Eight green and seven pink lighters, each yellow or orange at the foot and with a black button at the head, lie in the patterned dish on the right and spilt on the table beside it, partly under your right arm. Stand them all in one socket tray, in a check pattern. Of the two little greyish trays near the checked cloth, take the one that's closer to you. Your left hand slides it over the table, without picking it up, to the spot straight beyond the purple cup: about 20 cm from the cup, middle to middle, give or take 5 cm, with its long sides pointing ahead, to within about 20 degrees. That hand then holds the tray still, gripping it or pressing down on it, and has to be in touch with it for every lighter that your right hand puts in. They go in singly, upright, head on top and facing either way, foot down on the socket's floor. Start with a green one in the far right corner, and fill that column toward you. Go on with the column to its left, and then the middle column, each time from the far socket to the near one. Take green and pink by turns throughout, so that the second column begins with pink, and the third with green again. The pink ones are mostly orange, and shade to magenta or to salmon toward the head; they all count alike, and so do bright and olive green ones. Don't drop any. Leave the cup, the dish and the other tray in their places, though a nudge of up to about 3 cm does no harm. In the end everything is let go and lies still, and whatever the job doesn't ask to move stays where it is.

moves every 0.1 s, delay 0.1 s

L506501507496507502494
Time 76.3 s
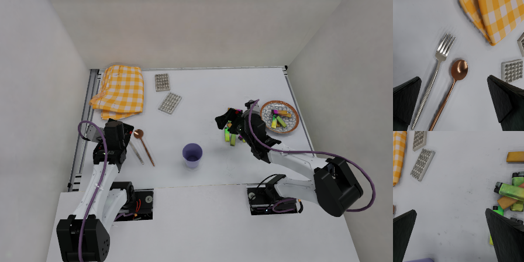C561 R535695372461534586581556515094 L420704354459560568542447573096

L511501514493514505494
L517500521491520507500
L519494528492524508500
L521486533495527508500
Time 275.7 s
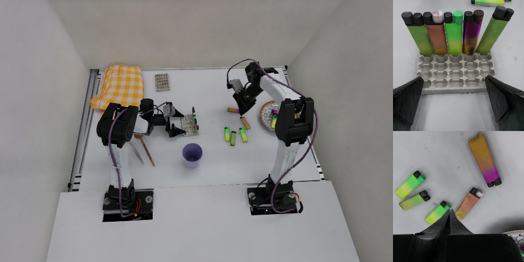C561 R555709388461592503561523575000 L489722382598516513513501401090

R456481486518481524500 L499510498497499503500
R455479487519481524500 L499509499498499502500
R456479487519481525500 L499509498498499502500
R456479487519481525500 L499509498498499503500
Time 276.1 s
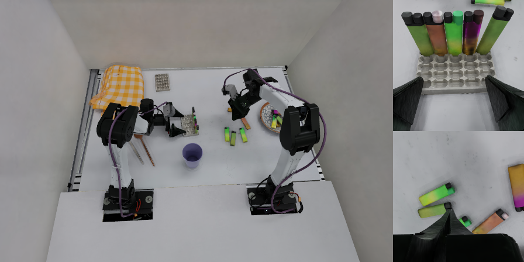C561 R545708380444583503544527586000 L489722382598516513513501401090

R456480486519481525500 L499510498497499503500
R456480485519481525500 L499510498497498503500
R456480484519481525500 L499509498498499502500
R456480484519481525500 L499509498498499503500
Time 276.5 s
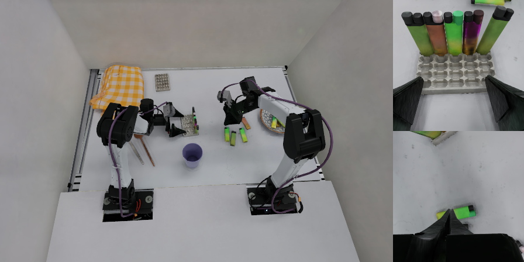C561 R534707373429570500525525594000 L489722382598516513513501401090

R456481484519480525500 L499510498497498503500
R457481484519480526500 L499510498497498503500
R458481483519480526500 L499509498497499503500
R459481482519480526500 L499510498497499503500
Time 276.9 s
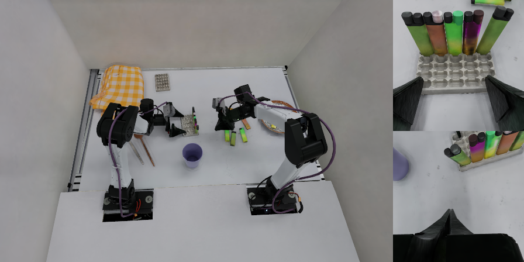C561 R523707365418556493505519598000 L489722382598516513513501401090

R457488488517485521500 L499510498497499503500
R457494494514490516500 L499509498498499502500
R467495501511495512500 L499509499498498503500
R472498504507498509500 L499509498498499503500
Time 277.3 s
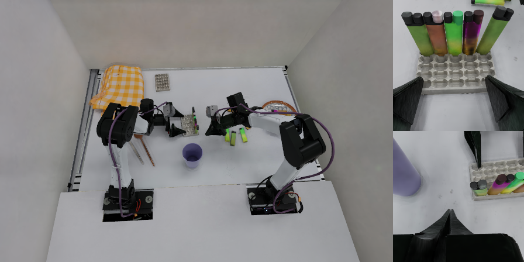C561 R512708360411544487489508599000 L489722382598516513513501401090

R476503505504500506500 L499510498497499503500
R482503504503500504500 L499510498497499503500
R484503503502500503500 L499509498498499502500
R488502506502501502500 L499509498498499502500
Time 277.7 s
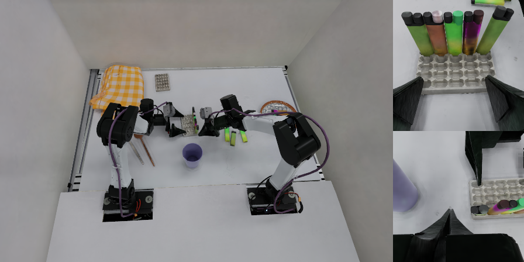C561 R505709359410541486487505599000 L489722382598516513513501401090

R489501509502501502500 L499509498498498503500
R490500510503501502500 L499510498497498503500
R491497514504501502500 L499510498497499503500
R491493517505501503500 L499510498497499503500
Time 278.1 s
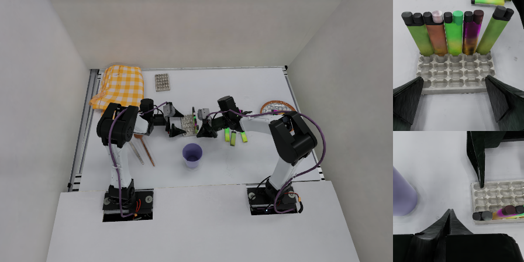C561 R503711359410541485487507599000 L489722382598516513513501401090

R491491518505501503500 L499510498497499503500
R491491517505501503500 L499509498498499502500
R492492516504501502500 L499509498498499503500
R493493516504501502500 L499509498498499503500
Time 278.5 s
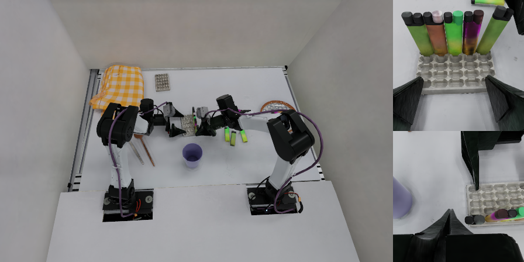C561 R502711361410541485487507599000 L489722382598516513513501401090

R493493515504501502500 L499510498497498503500
R495494513504501502500 L499509499498499502500
R496495512503501502500 L499509498498499502500
R496494512503501502500 L499509498497499503500
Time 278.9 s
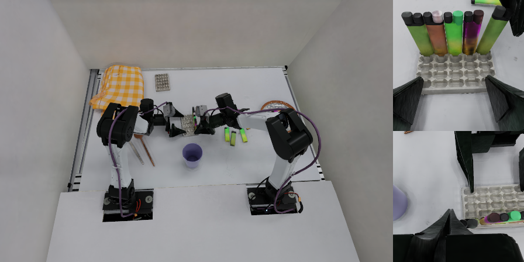C561 R501711363410540486487506599000 L489722382598516513513501401090

R496494512503501502500 L499510498497498503500
R496493511504501502500 L499510498497499503500
R497494510503501502500 L499509498498499503500
R497494509503501502500 L499509498497499503500
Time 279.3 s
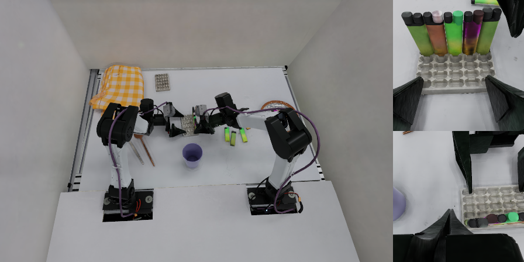C561 R500711364410540486487506599000 L489722382598516513513501401090

R497494509503501502500 L499509498498499502500
R497494509503501502500 L499509498498499503500
R498494509503501502500 L499509498498499503500
R498495507503500501500 L499510498497499503500
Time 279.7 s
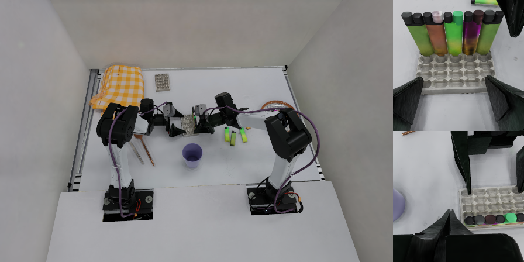C561 R500710364409540486487505599000 L489722382598516513513501401090

R499497505 L499509498498499502500
R500499504 L499509499498499502500
R502501501 L499509498498499503500
R502502500 L499510498497499503500
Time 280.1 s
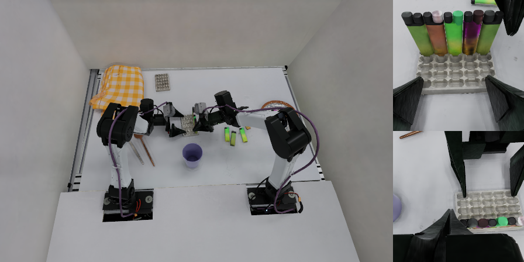C561 R499709366409539487487504599000 L489722382598516513513501401090

R502501500 L499510498497498503500
L499509498498499503500
L499509498498499503500
L499509498497499503500
L499509498498499502500
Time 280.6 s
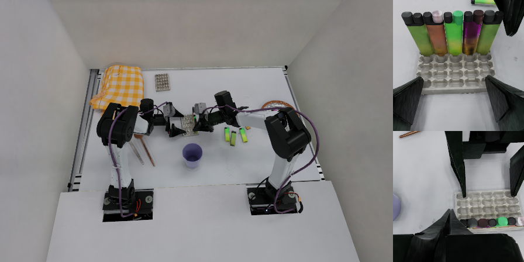C561 R499709366409539487487503599000 L489722382598516513513501401090

L499509499498499502500
L499509498498499503500
L499510498497499503500
L499510498497499503500
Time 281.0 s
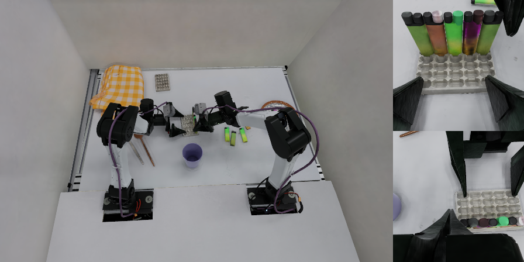C561 R499709366409539487487503599000 L489722382598516513513501401090

L499509499498499502500
R501500498 L499509498498499502500
R502499496 L499509498498499503500
R505498493 L499510498497499503500
R508497489 L499510498497499503500
R515493488 L499509498498499502500
R520486488 L499509499498498502500
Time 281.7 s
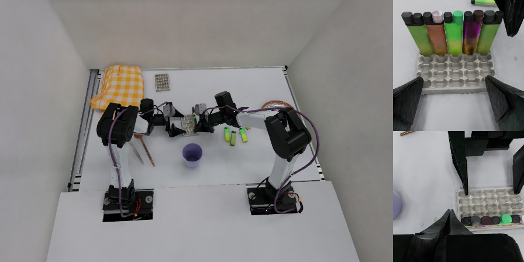C561 R500710365409540486487504599000 L489722382598516513513501401090

R527476493 L499509498498499503500
R532471494 L499510498497498503500
R537470496 L499510498497499503500
R538469498499497502500 L499509498497499503500
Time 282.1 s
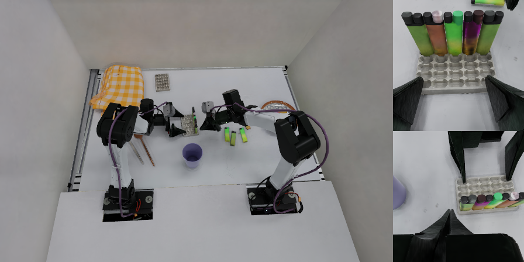C561 R509705366410542491491503600000 L489722382598516513513501401090

R535474504496501498532 L499509498497499503500
R531479506493505493532 L499509498498499503500
R529486506490508489527 L499509498498499503500
R529491508489511486500 L499509499498498503500
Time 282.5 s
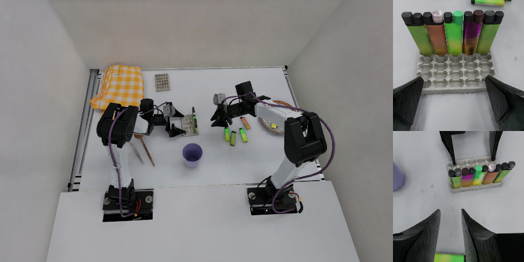C561 R521700371411545494497506600028 L489722382598516513513501401090

R533497511488514483500 L499509498498499503500
R535502513486515481500 L499509498498499502500
R536506514485516481500 L499509498498499503500
R536510514483517480500 L499509498498499503500
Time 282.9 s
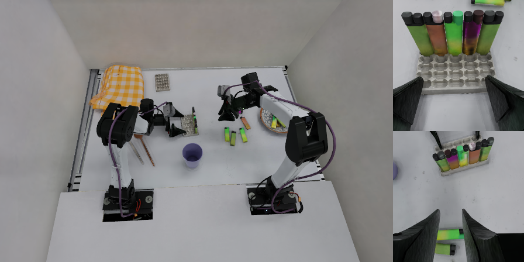C561 R529696378418557502510511599029 L489722382598516513513501401090

R537514512482518480500 L499510498497499503500
R537513512483518480500 L499509499498498503500
R537512512484518480500 L499509498498499502500
R537512513484518480500 L499509498498499502500
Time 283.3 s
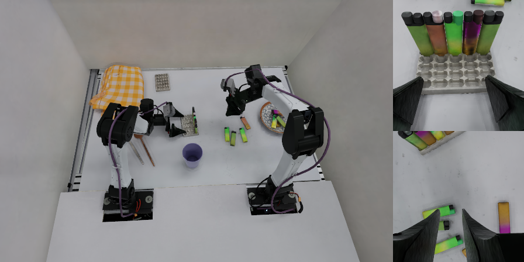C561 R539698385431572507528518594029 L489722382598516513513501401090

R537513513484519480500 L499509498497499503500
R538514513484519479500 L499510498497499503500
R538516512484519479500 L499510498497498503500
R538516512485519479500 L499509498498499503500
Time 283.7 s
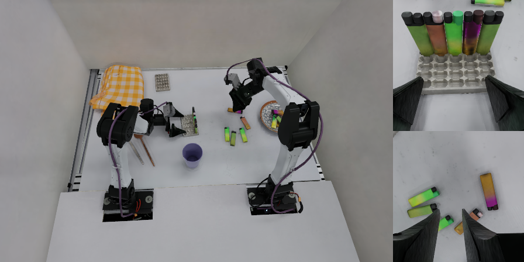C561 R549701392447584509547521586029 L489722382598516513513501401090

R538519511485518479500 L499509498498499503500
R536520509486518479500 L499509498497499503500
R527515503489514484500 L499509498498499502500
R523513500490512486500 L499509498498499503500
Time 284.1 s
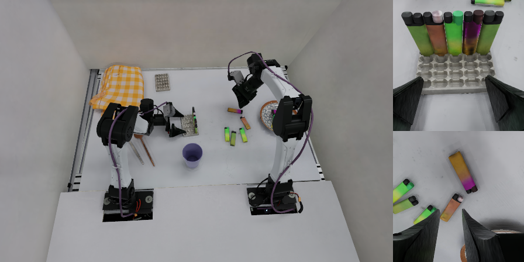C561 R559706399465593508563517576029 L489722382598516513513501401090

R520510500491511488500 L499509498498499503500
R518508504492510488500 L499510498497499503500
R516510502493509490500 L499509499498499502500
R514509498493508491500 L499509498498499502500
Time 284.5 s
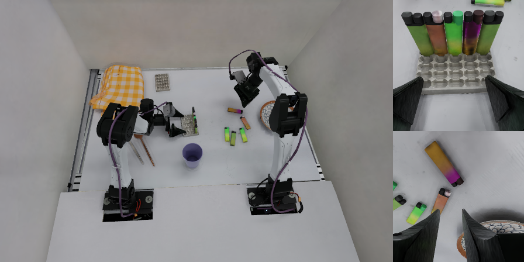C561 R564708402476597505571514569029 L489722382598516513513501401090

R510505495490529495500 L499509498498499503500
R506502496487550498500 L499510498497499503500
R504501496485569501500 L499510498497498503500
R502502494483579502500 L499509498498499503500
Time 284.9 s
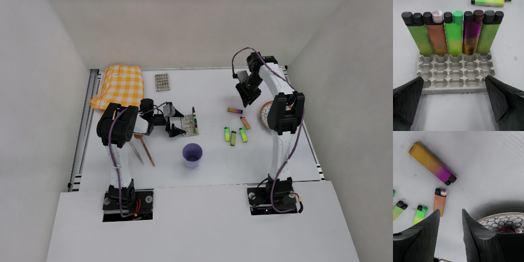C561 R566710403481598504586515548029 L489722382598516513513501401090

R500502493482584503500 L499509498498499503500
R497501494482586503500 L499509498497499503500
R496502494482587504500 L499509499498499502500
R495502494482587504500 L499509498498499502500
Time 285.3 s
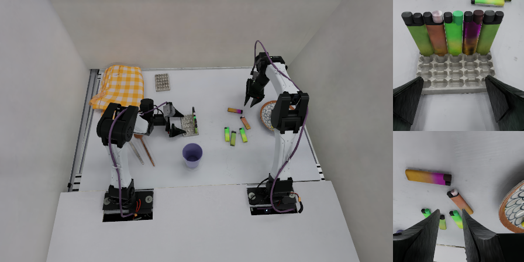C561 R568711402481598503594519473029 L489722382598516513513501401090

R495495498485587503500 L499509498498499503500
R495486504488587501500 L499510498497499503500
R496481507490588501500 L499510498497498503500
R497483507490588501500 L499509498498499502500
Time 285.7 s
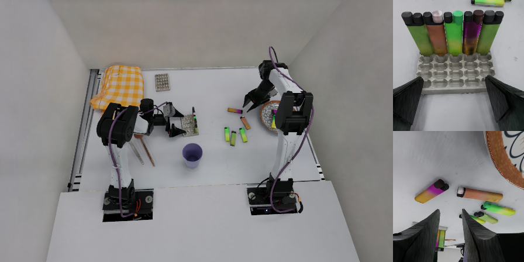C561 R567714400482598498545507411029 L489722382598516513513501401090

R499490506493565501500 L499509499498499503500
R500496505496543500500 L499510498497499503500
R501501506499523500500 L499510498497499503500
R501503501499513500500 L499509499498499502500
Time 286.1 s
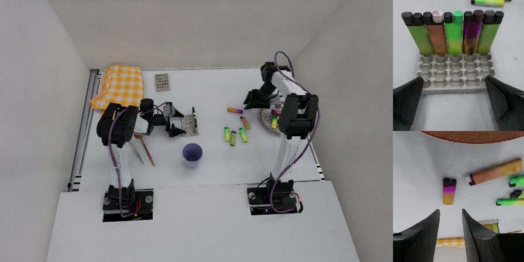C561 R567713401482598502489500401029 L489722382598516513513501401090

R500501499500507500500 L499509499498499503500
R500501497500505500500 L499509498498499503500
R500500495499504499500 L499509498497499503500
R500499495499503499500 L499509498498499502500
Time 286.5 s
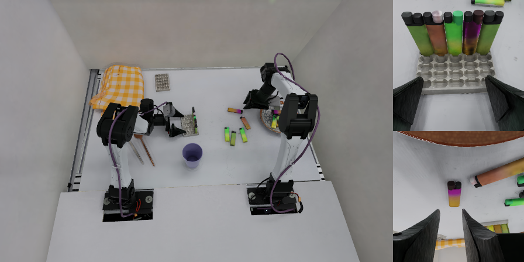C561 R567714402482598503483500402029 L489722382598516513513501401090

R500497495 L499509498498499502500
R500497495 L499509498498499503500
R500497495 L499510498497499503500
R500497495 L499510498497499503500
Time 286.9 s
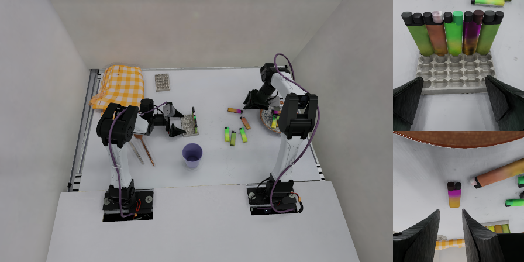C561 R567715402482598503482500402029 L489722382598516513513501401090

R499497495 L499509498498499503500
R499495496 L499509498498499502500
R499494498 L499509498498499502500
R499495499 L499509498498499503500
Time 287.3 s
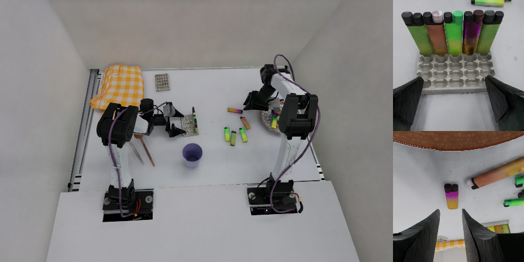C561 R567715401482598503480499402029 L489722382598516513513501401090

R499498499 L499510498497499503500
R499501498 L499510498497499503500
R499503498 L499509498498499503500
R499503498 L499509498498499503500
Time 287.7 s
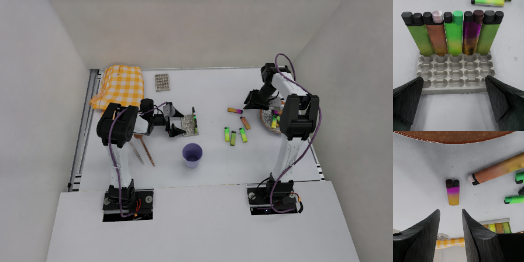C561 R567713401482598504480500402029 L489722382598516513513501401090

R499503499 L499509498498499503500
R499502499 L499509499498499503500
R500502499 L499509499498498502500
R500502499 L499509498498499503500
R501502499 L499509498497499503500
L499510498497499503500
L499509499498499503500
L499509499498499503500
L499509498498498503500
L499509498498499503500
R501512500 L499509499498499503500
R501520500501500501500 L499509498497499503500
R501521501 L499509498498499502500
R501521504 L499509498498499503500
R502516510504501501500 L499509498498499503500
R502517510504501501500 L499510498497498503500
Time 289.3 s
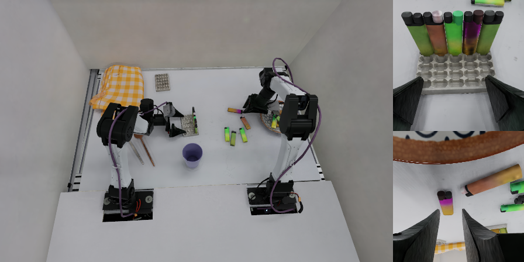C561 R566718399483598502480498402029 L489722382598516513513501401090

R502516508503501501500 L499509498498499503500
R502516507 L499509498498499503500
R502516507 L499509498497499503500
R502517506 L499509498498499503500
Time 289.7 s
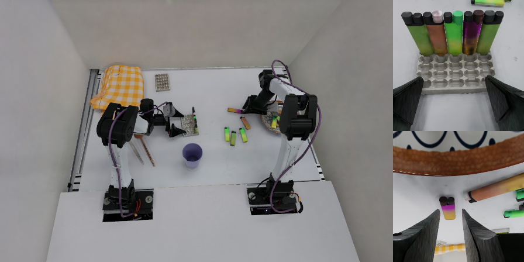C561 R566721400483598504480500402029 L489722382598516513513501401090

R502516506 L499509498498499502500
R502516505 L499509498498499503500
R502515505 L499509498498499503500
R502513504 L499510498497499503500
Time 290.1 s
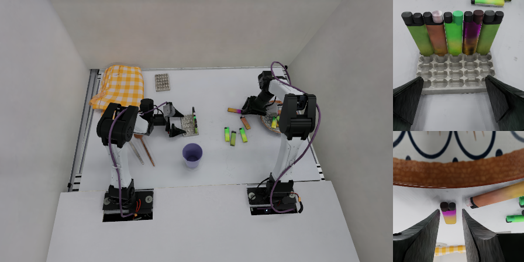C561 R566723400483598505480501402029 L489722382598516513513501401090

R502511504 L499509498498499502500
R502509504 L499509499498498503500
R502509504 L499509498498499503500
R502509504 L499510498497498503500
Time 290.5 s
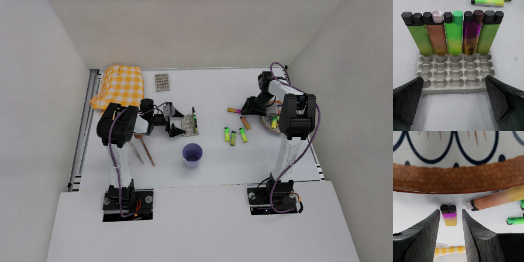C561 R566724400483598505480501402029 L489722382598516513513501401090

R502508503 L499509498497499503500
R501504502 L499509498497499503500
L499509498497499503500
L499509499498498503500
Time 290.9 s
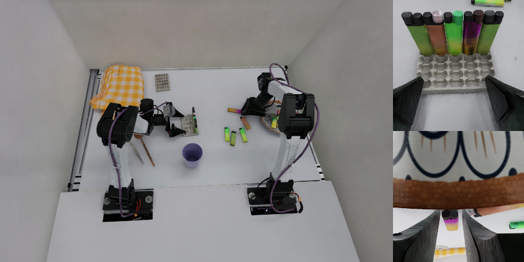C561 R566726401482598505480501402029 L489722382598516513513501401090

L499509499498499502500
L499509498498499502500
R501501500500500500479 L499509498497498503500
R501501500500500500479 L499510498497499503500
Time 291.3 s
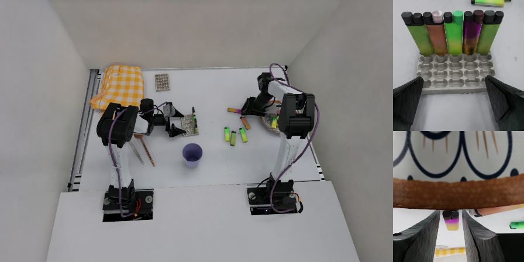C561 R566726401482598505480501402027 L489722382598516513513501401090

R500501500500500500483 L499510498497499503500
R500500500500500500487 L499509498497499503500
R500500500500500500487 L499509499498499503500
R500500500500500500487 L499509499498498503500
R500495500 L499509498498499503500
R500490500 L499509498498499503500
R500477500 L499509498498499503500
R500463500 L499509499498499502500
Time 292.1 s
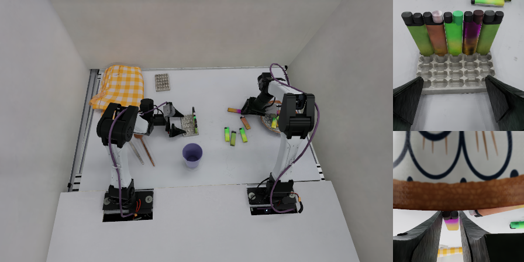C561 R566726401482598505479501402022 L489722382598516513513501401090

R500452501 L499509499498498503500
R500444503 L499509498498498503500
R500453501 L499510498497499503500
R500463498 L499510498497499503500
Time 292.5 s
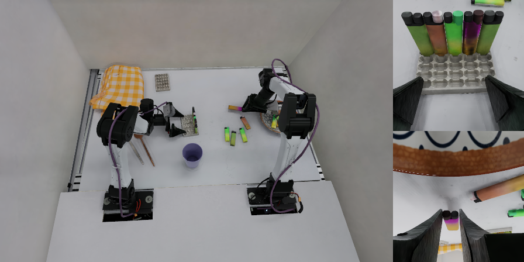C561 R567720402482598503479499402022 L489722382598516513513501401090

R500470498 L499510498497499503500
R500473500 L499509499498498503500
R500473502504500500490 L499509499498499502500
R500475504504500500490 L499509498498499503500
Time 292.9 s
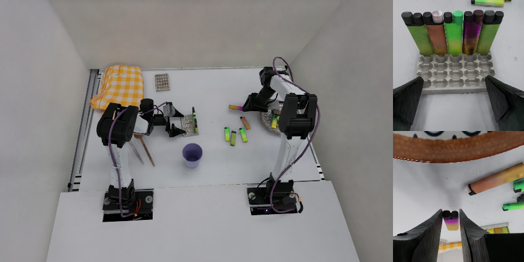C561 R567717400482598501480497402022 L489722382598516513513501401090

R500482504504500500490 L499509498497499503500
R500493502 L499510498497498503500
R500503499 L499509498498499503500
R500506498 L499509498498499503500
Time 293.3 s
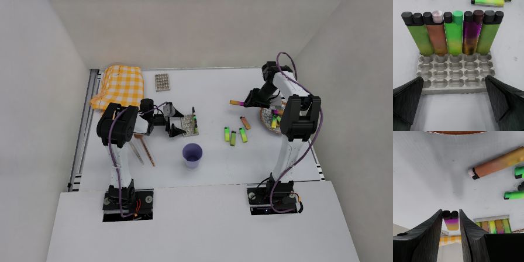C561 R567710402482598506479502402022 L489722382598516513513501401090

R500506499 L499509498497499503500
R500506499 L499509499498498503500
R500506499 L499509498498499503500
R500506499 L499509498498499503500
R500506499 L499509498498499503500
R500506498 L499509498498499502500
R500506498 L499509498498499503500
R500505499 L499509498498499503500
R500504501 L499510498497498503500
R500503502 L499509499498498502500
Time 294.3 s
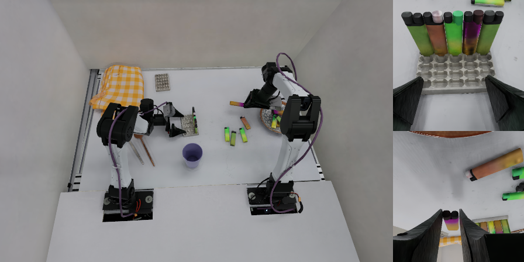C561 R567711401482598505479501402022 L489722382598516513513501401090

R500502501 L499509499498498503500
R500503501 L499510498497499503500
R500502500 L499510498497499503500
R500502500 L499509498497499503500
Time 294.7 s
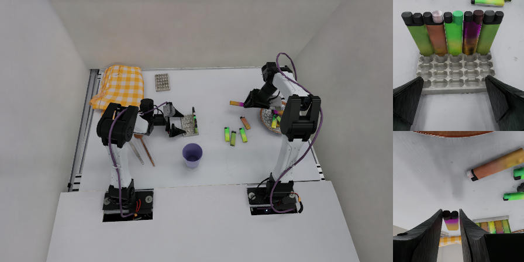C561 R567711401482598505479502402022 L489722382598516513513501401090

L499509498498499503500
L499509498498499503500
L499509499498498503500
L499509499498498503500
R500499500504477499490 L499509498498499502500
R500499500508454497490 L499509498497499503500
